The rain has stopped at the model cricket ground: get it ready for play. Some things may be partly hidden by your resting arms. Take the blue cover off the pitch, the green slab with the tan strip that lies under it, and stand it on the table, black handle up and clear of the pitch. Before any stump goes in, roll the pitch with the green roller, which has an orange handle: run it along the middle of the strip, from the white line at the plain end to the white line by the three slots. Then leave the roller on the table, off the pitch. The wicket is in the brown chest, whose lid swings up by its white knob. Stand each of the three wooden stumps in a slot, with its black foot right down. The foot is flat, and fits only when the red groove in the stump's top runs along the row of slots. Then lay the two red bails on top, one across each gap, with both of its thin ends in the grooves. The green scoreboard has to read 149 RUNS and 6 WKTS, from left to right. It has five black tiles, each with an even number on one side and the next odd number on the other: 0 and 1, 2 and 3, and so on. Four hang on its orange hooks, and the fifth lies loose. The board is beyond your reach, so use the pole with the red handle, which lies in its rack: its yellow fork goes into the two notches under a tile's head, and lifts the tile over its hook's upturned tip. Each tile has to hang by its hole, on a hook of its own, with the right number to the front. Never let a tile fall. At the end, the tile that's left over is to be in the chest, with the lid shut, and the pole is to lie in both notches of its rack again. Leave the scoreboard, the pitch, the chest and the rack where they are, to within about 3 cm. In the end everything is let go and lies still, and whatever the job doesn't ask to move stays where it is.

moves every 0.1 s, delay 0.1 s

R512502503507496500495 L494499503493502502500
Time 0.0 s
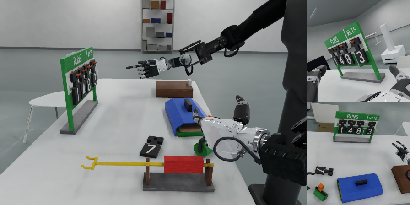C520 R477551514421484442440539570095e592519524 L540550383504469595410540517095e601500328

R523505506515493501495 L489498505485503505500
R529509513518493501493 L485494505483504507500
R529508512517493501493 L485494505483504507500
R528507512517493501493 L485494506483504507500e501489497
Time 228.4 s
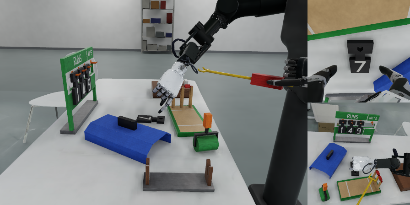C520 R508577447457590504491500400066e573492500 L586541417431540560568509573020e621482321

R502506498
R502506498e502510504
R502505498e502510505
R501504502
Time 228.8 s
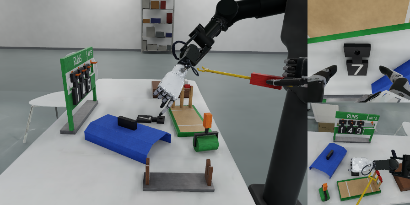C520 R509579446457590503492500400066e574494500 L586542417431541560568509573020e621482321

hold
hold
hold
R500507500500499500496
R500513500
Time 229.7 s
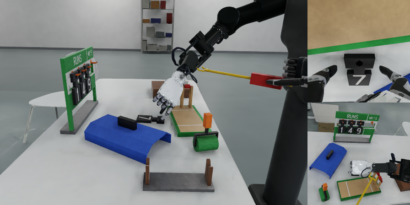C520 R509586447457590503492500400066e576502498 L586541417431541560568509573020e621482321

R501506499
R502506499
R502504498500500500460
R501502499500500500460
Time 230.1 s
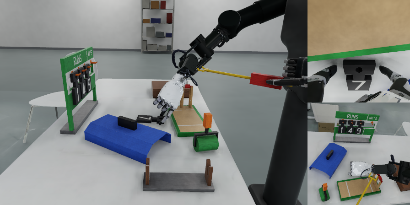C520 R509588447457590503492500400046e577505497 L586541417431541560568509573020e621482321

R501500498500500500460
R501500498500500499460
R501500499500500499460
R500497500
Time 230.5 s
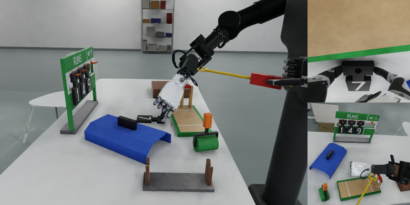C520 R509588447457590503492500400046e577505498 L586541417431541560568509573020e621482321

R500493500
R499486499
R497482499
R497487499
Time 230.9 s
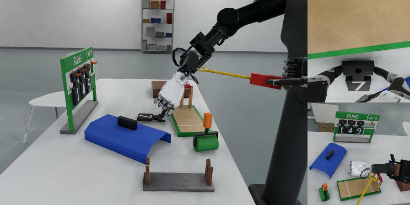C520 R509584447458591504492500400046e576502499 L586541417431541560568509573020e621482321

R497494500
R499498499
R499498499
R499498499
R499498499
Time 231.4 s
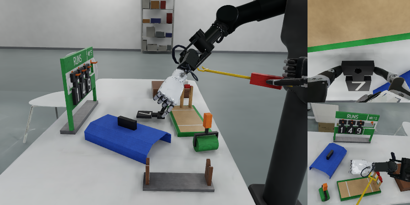C520 R509583446458590504492500400046e575500500 L586541417431541560568509573020e621482321

hold
hold
hold
R498484499497502496490
R497470497495505492490
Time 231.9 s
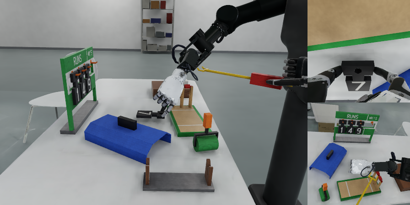C520 R509581446461592502491499400046e575498501 L586541417431541560568509573020e621482321

R493464498495506493490
R495464497494505492490
R495463497494505491490
R495465498494505492490
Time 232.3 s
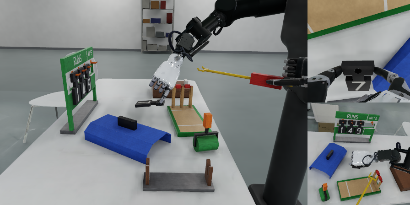C520 R508566445474596498481492402046e573490505 L586541417431541560568509573020e621482321

R498465502493506491490
R502465506493506490490
R501472506495505492490
R506475511495505492490
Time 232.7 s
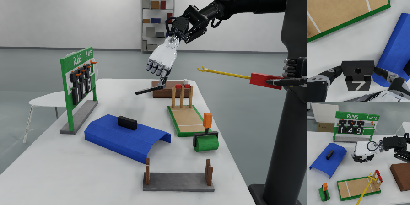C520 R508553446486599490472487405046e573484510 L586541417431541560568509573020e621482321

R512474516493506490490
R509478517494506492490
R511481520495505493490
R516480522494505491490
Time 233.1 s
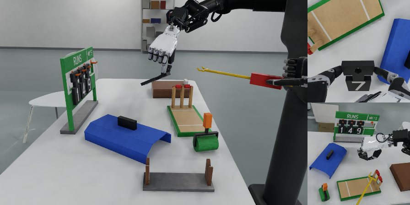C520 R513544452499598482463483409046e575478518 L586541417431541560568509573020e622483321

R513481523494506491490 Le505502500
R514481523494506491490 Le506503500
R516480524494506491490 L503502500
R514481523494506492490
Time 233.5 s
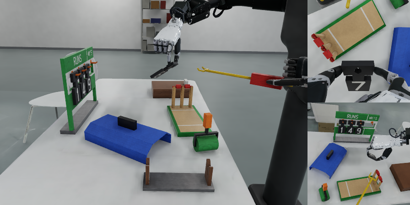C520 R520536461511596473452482414046e580474529 L587542417431541560568508573020e623483321

R515482523494506491490
R518482524493506490490
R514484520494505492490
R515490521494506490490
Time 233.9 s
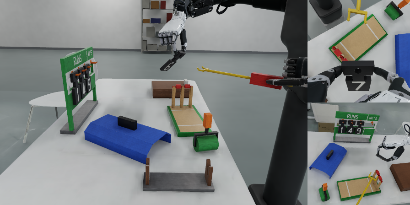C520 R527529470521591464443481420046e587472538 L586541417431541560568509573020e623483321

R519492522492508487490
R519498523491509487490e520508522
R519502521491509487490e519511520
R520509520491509485490
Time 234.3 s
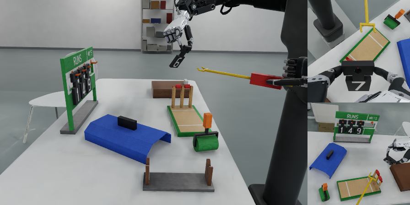C520 R534527478532580450431484430046e594473546 L586542417431541560568509573020e623483321

R519510519491509485490
R519511517491508485490
R519513517492508486490
R519514517492509486490 L499500513500508500490
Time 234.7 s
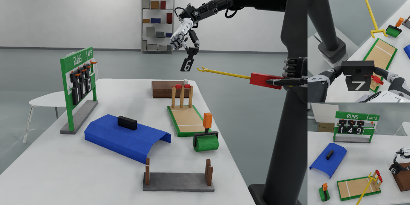C520 R542530485541565436420491440046e600476551 L586541417431541560568509573020e622485322

R519513516492508486490e517513511 L499501526500515500490
R513509510495505491490e512512507 L494496520502509502490
R511509503497503494490 L494495516503506502490
R512508498497503494490 L497499515501508500490
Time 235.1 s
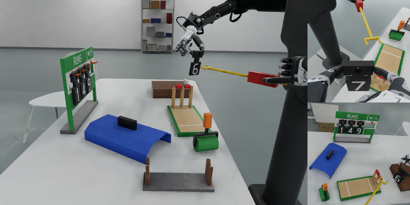C520 R547533489543553427415498448046e604479554 L587542424442542570579508561020e620494323

R508506499498502496490 L495497518501509501490e477516505
R503504500 L496497516501508501490e473510505
L492495511501505504490
Re504508502 L493497509501502502490
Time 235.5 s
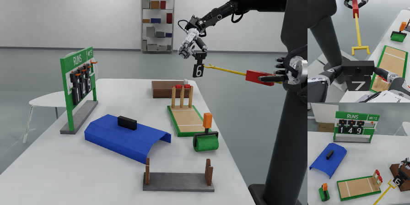C520 R549535489544551426414500449046e606480555 L586542430449541576585508552020e613499324

Re504509502 L495499508
R502504501 L495499507e484497502
L496499505500501500490e483494502
R499498499 L490496504500501503490
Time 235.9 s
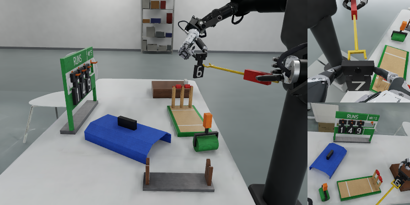C520 R549535489544551426414500449046e606482555 L585542433450541577585507551020e609501326

L495499505
L497500505
L497500504e486493502
Re504507502 L498499502e487491501
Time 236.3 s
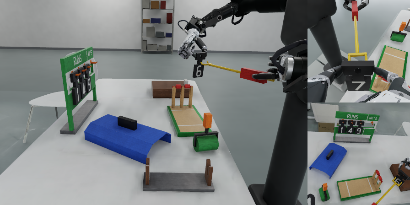C520 R549535489544551426414500449046e607482555 L585543435452541577586506551020e606501326

Re504507501 L492495500
R502503501 L498499499
hold
R498497500
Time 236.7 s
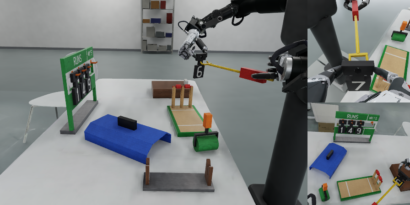C520 R550535489544550426414500449046e607483555 L583542435450540577586508551020e604499326

R499498500
hold
hold
hold
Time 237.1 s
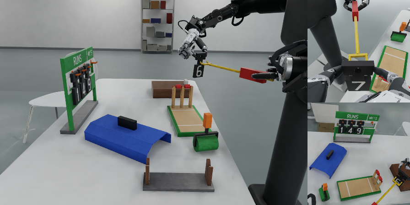C520 R549535489544551426414500449046e607484555 L583542435450540577586508551020e604499326

hold
L497500501500501500490
L494500503500502499490
L493499504501502499490
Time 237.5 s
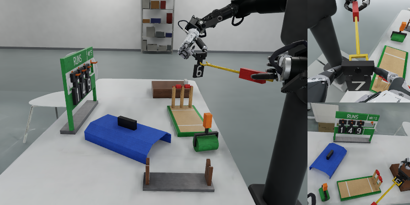C520 R549535489544551426414500449046e607484555 L582542435452541577586507550020e602499327

L494499504501502500490e484496505
L495499507e481494506
L489495510
L493497511
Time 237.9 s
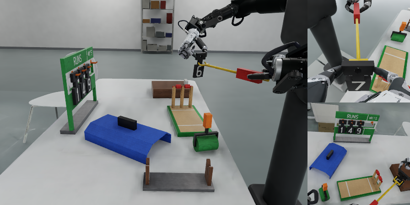C520 R549535489544551426414500449046e607484555 L580542437453541578587507549020e597498329

L495499509
L497499507e487496506
L497499506e486493505
L493494506
